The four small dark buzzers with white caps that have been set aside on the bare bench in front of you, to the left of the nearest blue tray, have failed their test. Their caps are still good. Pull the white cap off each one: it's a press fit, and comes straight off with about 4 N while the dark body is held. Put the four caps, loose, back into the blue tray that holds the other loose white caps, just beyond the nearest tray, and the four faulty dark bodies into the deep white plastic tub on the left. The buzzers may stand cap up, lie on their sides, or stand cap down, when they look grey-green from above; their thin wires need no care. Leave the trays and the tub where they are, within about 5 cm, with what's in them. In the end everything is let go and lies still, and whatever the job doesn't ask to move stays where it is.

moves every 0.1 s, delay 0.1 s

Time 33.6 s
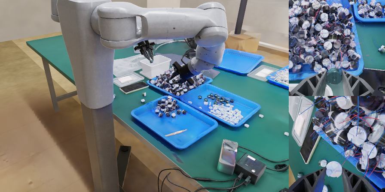C531 R540639521445572542570567476018e555544436 L515630572542575449423500436018e423551576

R512505498496497492490 L506502512506501505490
R512506497496496492490 L506502513507501506490
R511505498497497493490 L506501512507500505490
R511505497496497493490 L506501511507500505490
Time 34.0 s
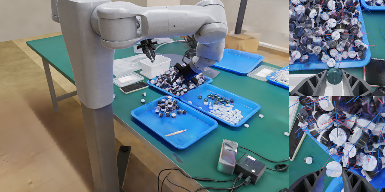C531 R544641520450579536577559476018e555543438 L517631576536582455423499436018e428550576

R512506497495496492490e498490514 L506502512507500505490
R511505498496497493490e497490514 L507501511506500505490
R511505499497496492490 L506502512507500505490
R513506498496496492490 L506502513508501505490e515501497
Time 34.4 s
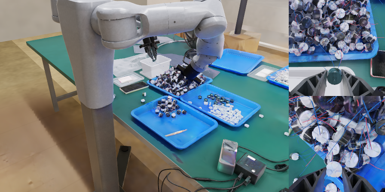C531 R549644517458586528584548477018e554540442 L519633581529589464423500436018e434548575

R511505498497497493490 L506502512506501505490e514502497
R512505498497497492490 L507502510505500505490
R512506497496496492490 L506503512507500506490
R510505498496496493490 L506502511507500505490
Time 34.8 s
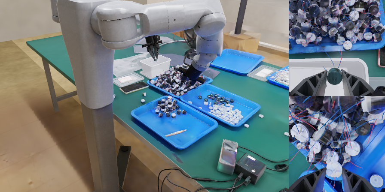C531 R554647516467592522590538479018e553538446 L521634586522594472423499436018e441548574

R511506497496497493490e496493514 L506501511507500505490
R512506497496497492490e495492515 L506502513507500506490
R512505498496496492490 L506501512507500505490
R511504499496496493490 L506503512508500506490
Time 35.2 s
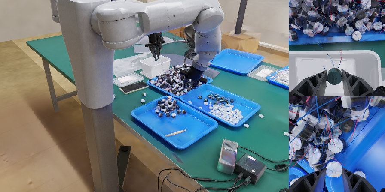C531 R559649514475596515594527481018e552536450 L524635590515597481423500436018e448548572

R513506497496496492490 L505504512509500507490
R511505498497497492490 L506503510509500507490
R510507498496497492490 L505506509508500506490
R509509498495496492490 L505508509508500506490
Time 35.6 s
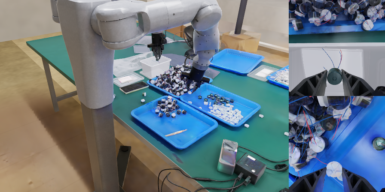C531 R564651513486599509597515484018e551536453 L526637595506600493423500436018e456548568

R508509498496496492490e493498517 L502510507506500506490
R504511499496496493490e493499517 L501512503504501503490
R503513500495495492490 L500514501
R501513501496496493490 L499513500501500501490
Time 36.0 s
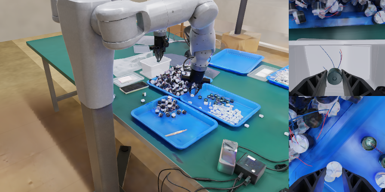C531 R567655512496600503599505488018e549536458 L526640597501600499423500436018e461550565

R498511500498498497490 L499513501
R498509500 L500514501
R500508500 L499513501
R499505501500500500514 L500513500
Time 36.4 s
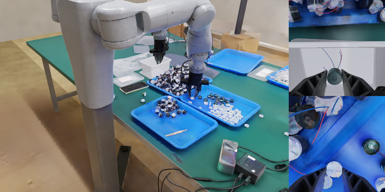C531 R567659512500600500599500490018e548538461 L526646597501600500423500436018e462553563

R499502501500500500512e497498507 L500514501
R499501502500500500509e496497507 L500513500
R500495502500500501500 L499513500
R499490503502500502500 L500515500
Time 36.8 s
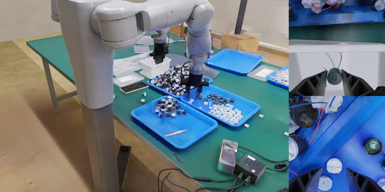C531 R567660511499600500599501489028e548538462 L526651597501600500423500436018e464557561

R501490501502501502500 L500514500
R497489502504503506500 L500512499
R494487503506505510500 L500510500
R496488503506505510500 L500509500
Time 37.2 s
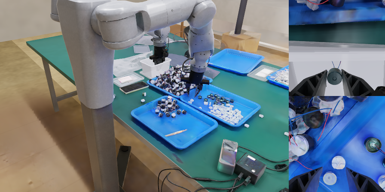C531 R565655512490599505598510486028e549536459 L526656597500600500423500436018e467561558

R495490504506504510500 L500505500500500501514
R492490506506505510500 L500502500500500501510
R492492505506505509500 L500501499500500500508
R491492505506504510500 L499496499e494495507
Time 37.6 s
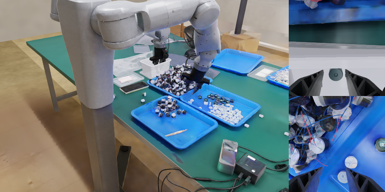C531 R562651513478597513595524482028e550535455 L526657597500600500423500436027e468563556

R490492505506505511500 L500491501
R492493505505505509500 L502488502
R491493505506505509510 L501487501501500500510
R489492506506505510510 L501485501501500500510
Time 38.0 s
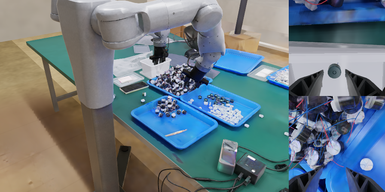C531 R558648515466591522590539478031e552537451 L526655596500600499423499436030e466560559

R490493504505504510505 L501485502500501500506
R490493504506504510500 L500485502
R490492505506505510500 L500485501
R491493504505505509500 L500486501
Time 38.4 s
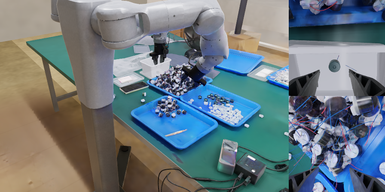C531 R554645517455584531582553477038e553539448 L526649596500600499423499436037e464556561

R490493504506504510500 L500486502
R489492505506505511500 L501485502
R491493504505505509500 L501485502
R490492504505504509500 L500485501
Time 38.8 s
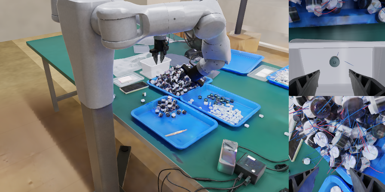C531 R549641519445573542570567476038e554541444 L526644596500600499423499436037e462552564

R488492505506504511500 L500485501
R490493504506504510500 L500486502
R491494504506505509500 L500485502
R490492505506505510500 L500484501
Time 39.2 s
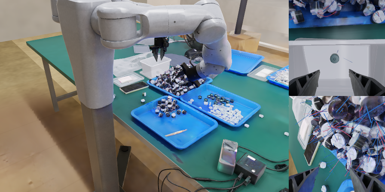C531 R545637521439561551559578478038e555544441 L526638596500600499423499436037e461549565

R489493503505504510500 L501486501
R490493504505504510500 L501488501
R489492504506505511500 L500488502
R490493504505505510500 L500489502
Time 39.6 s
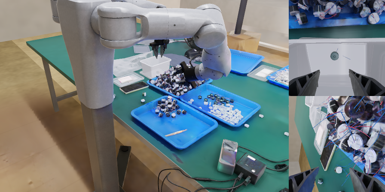C531 R541634523434547559545587482038e555548439 L526634596500600499423499436037e460547566

R490493503505504510500 L500493501
R489491504506504510500 L500497501
R490493504505504509500
R491493503505504509500
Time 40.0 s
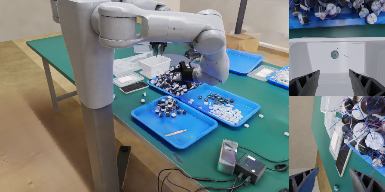C531 R537631524432535565533593485038e555551437 L526632596500600499423499436037e459546566

R492493503505504508500e499512492
R492495502504503507500
R493495502503503507500
R495496502502502505500
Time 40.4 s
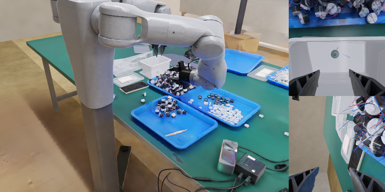C531 R534628525433522570521597490038e554555435 L526632597500600499423499436037e459545566

R495496502503502504500 Le501494499
R496495502503502505500 Le501494499
R495496501503502505500
R496496502502502504500
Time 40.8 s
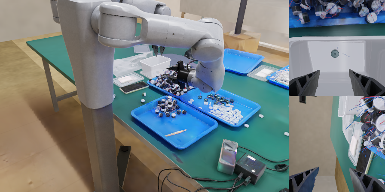C531 R532626526433515573515599493038e554557434 L526632597500600500423500437037e460544566

R496496502502502504500
R496496502502502504500
R496497501502501504500
R497497501502501503500
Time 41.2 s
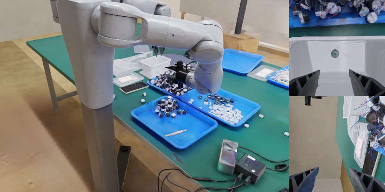C531 R531625526434510575509599495038e554558433 L526632597500600500423499436037e460544566

R498498502502501503500
R497497502502501503500
R496497502502502503500
R496496502502502503500
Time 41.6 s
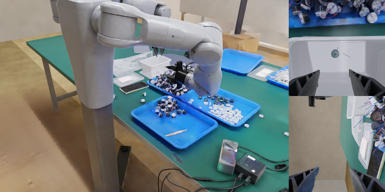C531 R530624527435506576506600497038e554559433 L526632597500600500423499436037e460544566

R497497501502501503500
R497497502502501503500
R497497502502502503500
R497497502502501502500
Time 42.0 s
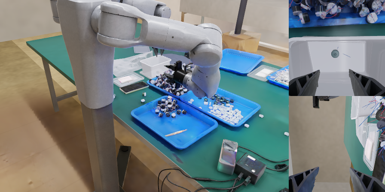C531 R529623527436502577502600499038e553560433 L526632597500600500423499436037e460544566

R498499501 Le501495499
Le501495499
hold
hold
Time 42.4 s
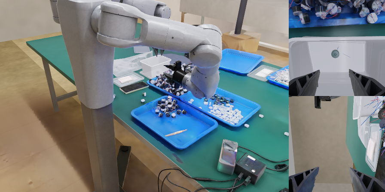C531 R529622527437500578500600500038e553561433 L526632597500600500423500436037e460543566

hold
hold
hold
hold
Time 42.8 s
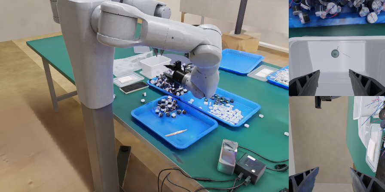C531 R529622527437500578500600500038e553561433 L526632597499600499423499436037e460543566

hold
L498499491500498499500
L495500483499496498500
L490499475498495498500
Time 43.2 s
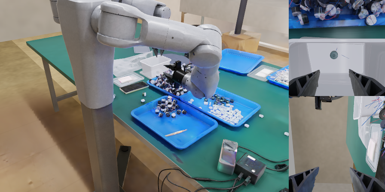C531 R529622527437500578500600500038e553561433 L525632593501600499425500434037e457541568

L487499470498493497500
L487499466498493497500
L487499466498494497500
L488500466498494497500
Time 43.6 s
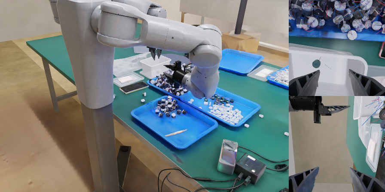C531 R529622527437500578500600500038e553561433 L520632581505600498432502426037e447539572

L487502466497493497500
L486504466497493497500
L485507466497493498500
L486508466497493498500
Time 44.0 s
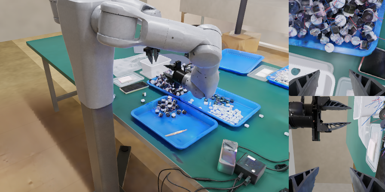C531 R529622527437500578500600500038e553561433 L516633567510599496441503419037e438542575

L486509466497494498500
L486510466497494498500
L486512466497493497500
L486512467498493498500
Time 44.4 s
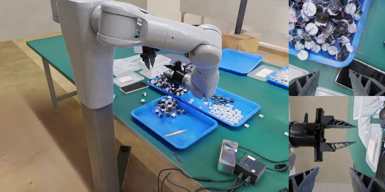C531 R529622527437500578500600500038e553561433 L512636556514599494449502414037e432547576

L484512469498494499500e495500501
L486511469498494498500
L486512468498493498500
L485512466497493498500
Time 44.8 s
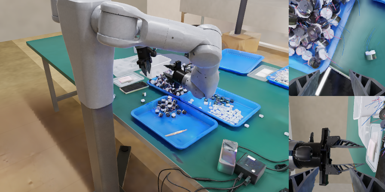C531 R529622527437500578500600500038e553561433 L506641542519598494460502408037e429549576

L486511468498494498500e498506499
L490508479498497499500e504494500
L492507485499498499500
L494508487499496499500
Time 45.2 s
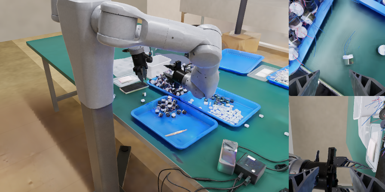C531 R529622527437500578500600500038e553561433 L503645533523597494467502406037e428552576

L492510484499497500500
L494509487499497499500e508496500
L495506490e509491500
L497505498
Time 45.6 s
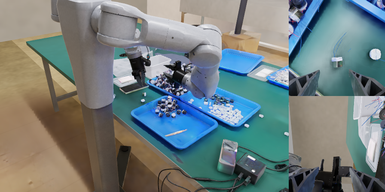C531 R529622527437500578500600500038e553561433 L501648527524597493471500404037e430553576

L499506499500499500500
L499508499
L498509499499498500500
L499508499e505498500
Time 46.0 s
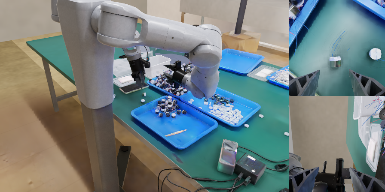C531 R529622527437500578500600500038e553561433 L501650527525597493472500404037e431552576

L498507499e506496500
L499503500
hold
hold
